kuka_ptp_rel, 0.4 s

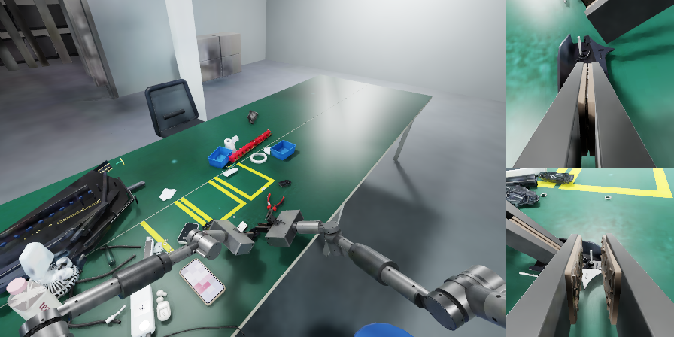R joints 144 -103 -89 -14 93 39 -101, 729 -24 43, 43 75 -50, 87 -49 0, 12. L joints 46 115 -70 -39 -23 22 10, 707 18 22, 54 -54 -64, -71 -70 -1, 0. Torso joints 284. Base. Camera 82 -1 798, 81 1 -58, 0 -100 -1

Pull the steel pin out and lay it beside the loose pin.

R: PTP_REL {A1 1.93, A2 -0.49, A3 0.83, A4 3.37, A5 1.17, A6 -0.30, A7 -2.03}
R: GRIP(10.0)
